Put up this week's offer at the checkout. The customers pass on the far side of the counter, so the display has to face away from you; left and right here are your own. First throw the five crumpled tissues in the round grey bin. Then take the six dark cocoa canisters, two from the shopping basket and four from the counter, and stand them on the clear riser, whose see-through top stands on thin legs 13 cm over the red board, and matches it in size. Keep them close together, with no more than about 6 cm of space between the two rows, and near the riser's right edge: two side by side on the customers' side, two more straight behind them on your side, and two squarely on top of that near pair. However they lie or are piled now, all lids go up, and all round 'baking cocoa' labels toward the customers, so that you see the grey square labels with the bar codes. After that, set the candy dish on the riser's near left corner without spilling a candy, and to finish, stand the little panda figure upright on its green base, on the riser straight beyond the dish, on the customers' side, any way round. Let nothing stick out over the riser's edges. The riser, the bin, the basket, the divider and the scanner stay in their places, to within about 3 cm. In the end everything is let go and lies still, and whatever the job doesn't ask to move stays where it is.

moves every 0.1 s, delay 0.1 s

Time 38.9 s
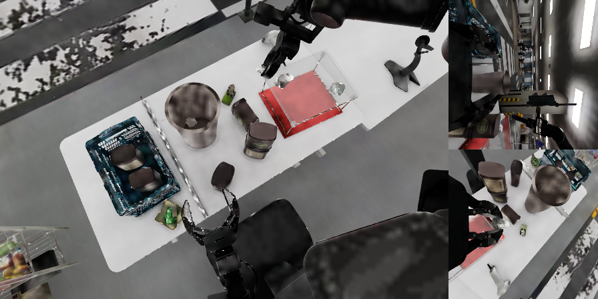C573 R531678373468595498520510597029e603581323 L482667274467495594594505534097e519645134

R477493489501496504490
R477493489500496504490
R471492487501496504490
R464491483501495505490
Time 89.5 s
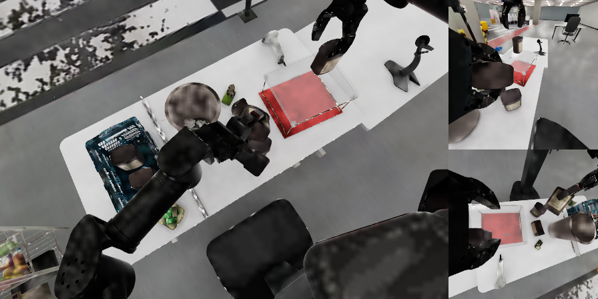C573 R575664380475593471464519592081e621588320 L524679324554569548456571446065e441626223

R476489483493501506500 L498493500515506500490
R481492486495501504500 L497497498509504501490
R481492486495501504500 L498497497509504501490
R475488482493501506500 L498492498515506501490
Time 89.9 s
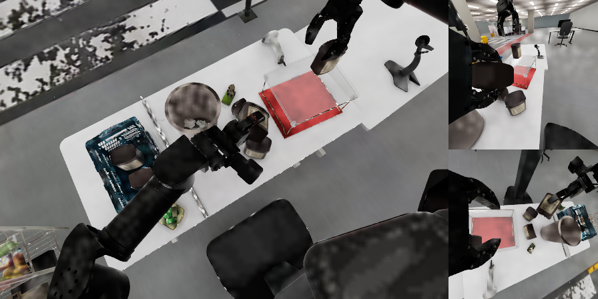C573 R567661374469588464465525590081e621587320 L523676324557561556452579462065e438625219

R481491487495500504500e496493501 L497497497510504500490
R480492486495500504516e495492501 L498497497509505500490
R477490482493501505516 L497493498514507500490
R482492487495500504513 L494497499509504501490
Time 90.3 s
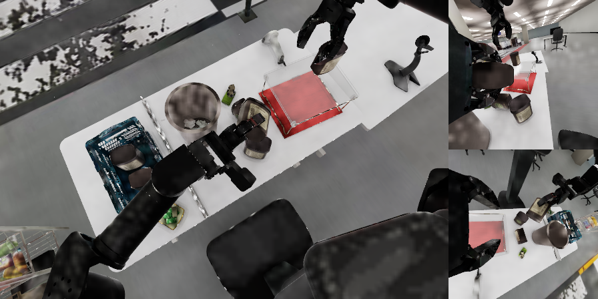C573 R560658368464583457464530588087e620586320 L522674324561551560450584479065e437625216

R481492486495500504506 L495497498509504501490
R475491480493501505500 L496492498514506500490e498505489
R481494485495501503500 L495496498509504500490e499505491
R481494485494501504500 L495495499510504500490
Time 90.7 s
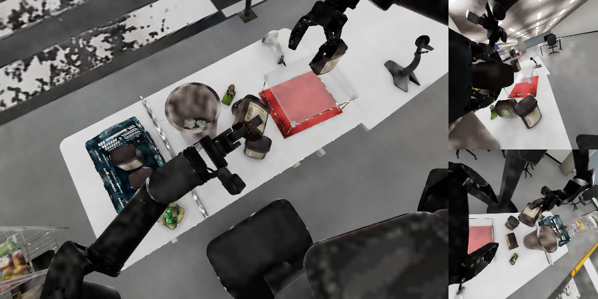C573 R551654361458576450463536586097e619586320 L520672323565542563448585497065e435626212

R475491481492501506500 L494489500515506500490
R482494486495500504500 L494496499509504500490
R482494486494501504500 L495495499510504500490
R476491481491502506500 L495491498515507501490
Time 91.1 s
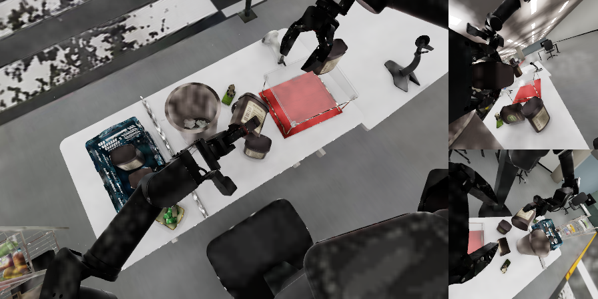C573 R543651354452568444462542583097e618586321 L519667323570530565448584518065e435626209

R474490479490501506500 L491491497516507501490
R474489479489502506500 L491490498516507500490
R474491479489502507500 L491491498516508501490
R476494479490502506500 L491492498515507501490
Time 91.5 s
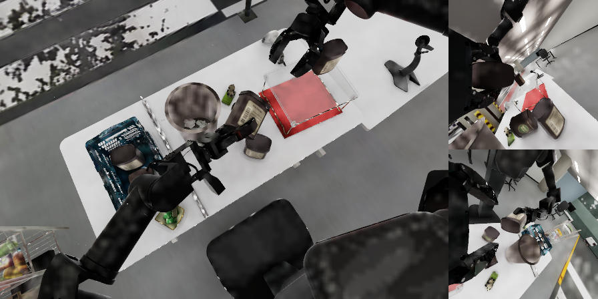C573 R532647346445553436460551576097e616588321 L515663322578515561451575544065e434626208

R485498486494501503500 L494495499509504500490
R487499488496500503500 L496495499508504500490
R485499487496501503500 L497493498510505501490
R486500486496500502500e496499501 L495494499510504500490
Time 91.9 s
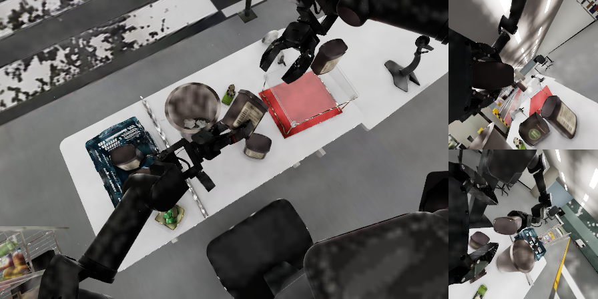C573 R527646341442546433459555573097e615589322 L513660322581508557453568556065e435627208

R491499491497500502500e496498501 L497497499506503500490
R493501494 L498499499504502500490
R493501495 L499497499504502500490
R494500494 L499497499504502500490
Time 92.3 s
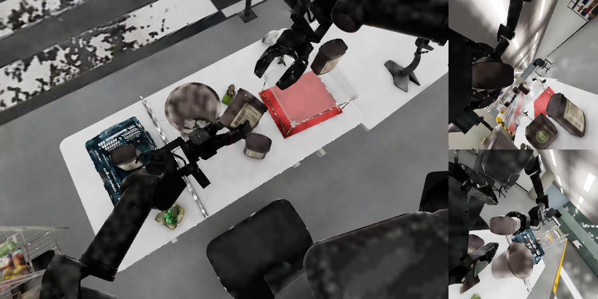C573 R523647337441543431458557571097e615590322 L512659321584504554456563564065e435627209

R494501495499500501500 L499497499504502500490
R494500495 L499497499504502500490
R494501495 L499498499503501500490
R494501495 L499498499503501500490
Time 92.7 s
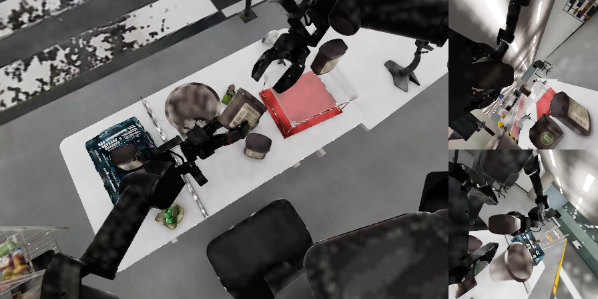C573 R521648334441542431458557571097e614590322 L511658321585501552457559569065e435627210

R496500497
R498499499
R498499500
R498499500
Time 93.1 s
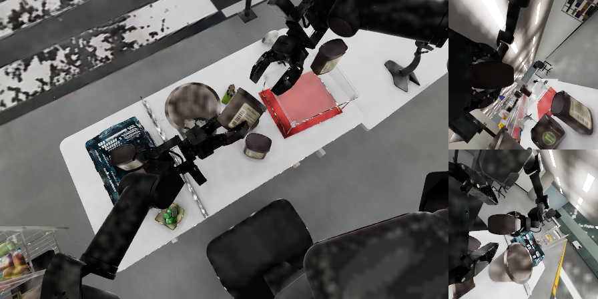C573 R520648333441542431458557571097e614590322 L511657321585500552457558570065e436627210

R498499500
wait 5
R492505491499500500500
R486509484
R490508485
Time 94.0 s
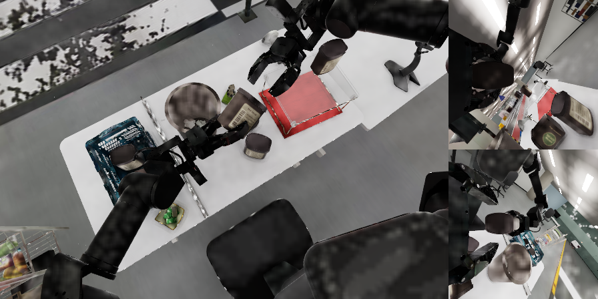C573 R518649332440541431458557571097e614590322 L511657321586500552458558570065e436627210

R492506488
R491506489
R492505488
R493504491
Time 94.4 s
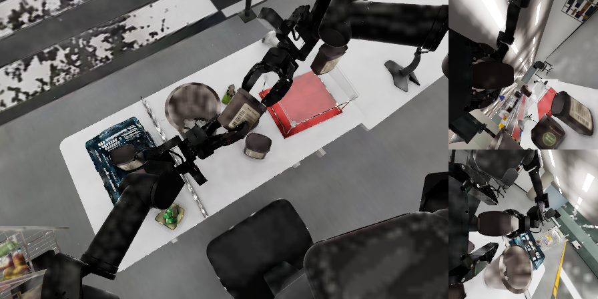C573 R514652327440541431458558570097e613591323 L511657321586500552458558570065e436627210

R494503493
R496502495
R497502496
R496503495
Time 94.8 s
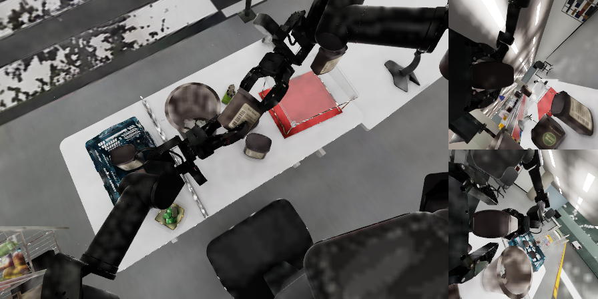C573 R512653324441541431458558570097e612592323 L511657321586500552458558570065e436627210

R496503494
R496502495
R498501497500500501460
R499500499500500501460
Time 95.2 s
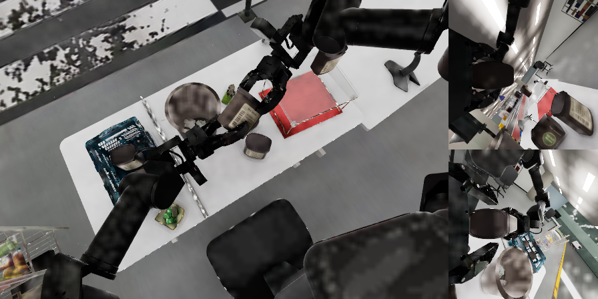C573 R510654322440541431458557570093e612592323 L511657321586500552458558570065e436627210

R501500500500500500460
R501499501500500500473
R501499501500500500486
R501499500500500500486
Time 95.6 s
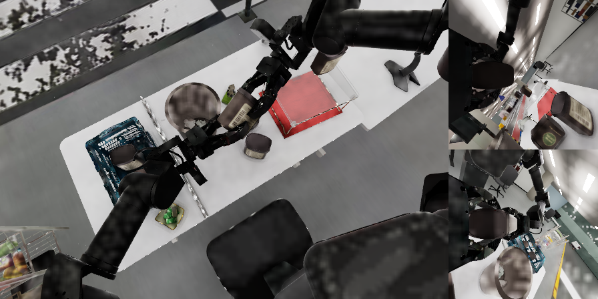C573 R510655322440541431458557570065e612592323 L511657321586500552458558570065e436628210

R501499500500500500486
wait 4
L500500500500500500532
L500500500500500500532
L500501500500500500527
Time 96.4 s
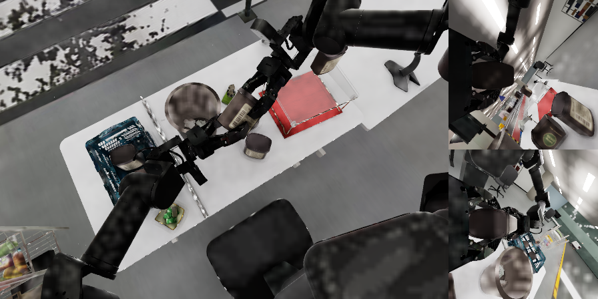C573 R510655322440541431458558570065e612592323 L511657321586500552458557570084e436628210

L500501500500500500512
hold
hold
hold
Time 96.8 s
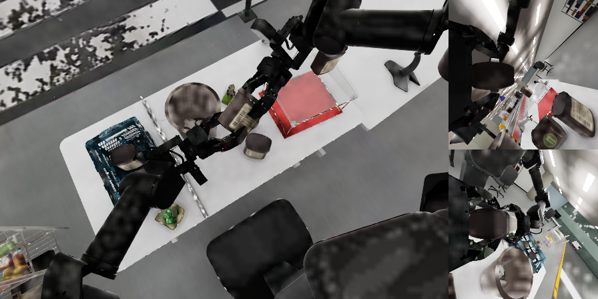C573 R510655322440541431458557570065e613592323 L512657321586500552458557570096e436628210

hold
R512503508503499498490
R526506515507499496490
R521505514506500497490
R521504511505499497490 L497500498
R527507513507498496490 L494500496
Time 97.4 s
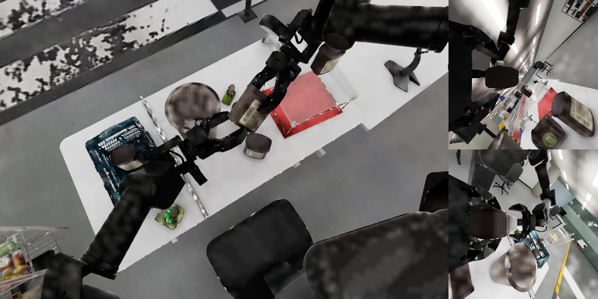C573 R518656327443548433459554574065e616591322 L511657321586500552458557570096e436628209

R532507518508499495490 L492501496
R519504510505499497490 L495500497
R519504510505499497490 L492500495
R527506513507498495490 L488500493
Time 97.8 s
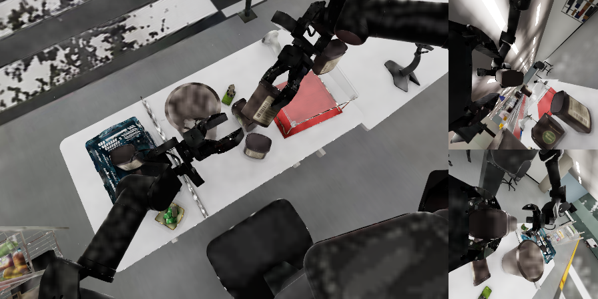C573 R530659332449559437460548578065e621589320 L508657319586500552458557570096e435627208

R532506518508499494490 L487500492
R519503510505500497490 L493500495
R519504510505500497490 L490500493
R527507514507498495490 L485500490
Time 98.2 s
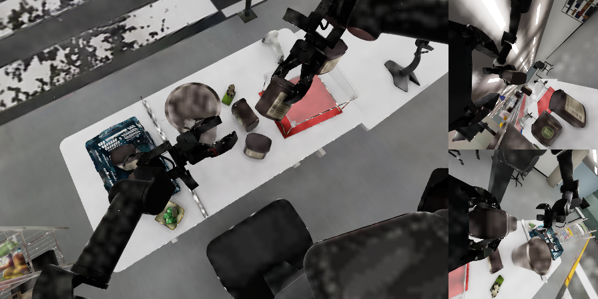C573 R540661338454568443461543582065e626587318 L504657317586499551458557570096e433626205

R531507518508498495490 L481501489
R519504511505500497490 L489500493
R519504511505500497490 L488500492
R527506514507498495490 L484499488
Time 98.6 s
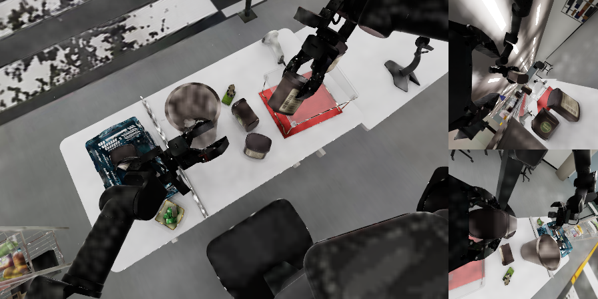C573 R549663343458574448462538584065e629587316 L499657313586500552458557570096e432624201

R532507517508499494490 L479500487
R519504510505500497490 L488500492
R518504509505499497490 L488500492
R527507514507498495490 L484499488
